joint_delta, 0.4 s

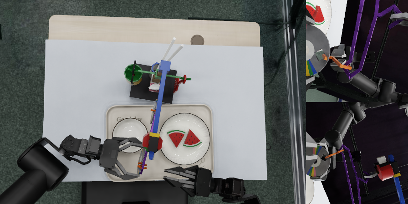R joints 24 -29 34 -71 -42 -51 67, 126 -93 153, 27 95 18, 94 -21 -28, 13. L joints 2 34 -48 -82 24 -20 -62, 164 -9 132, -23 -97 -8, -94 20 26, 80. Camera 298 16 867, 6 -8 -100, 1 -100 8

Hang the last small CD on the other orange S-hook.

R500500500500500500500501 L497495500511499496497483
